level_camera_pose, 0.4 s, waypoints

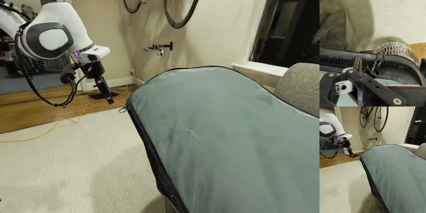R -197 280 595, 31 94 14, -42 0 91, 88. Camera 595, 2 46 89, 100 -4 0
R451570399531594514458500591088

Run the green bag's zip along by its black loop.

R449567397531594514458501591088
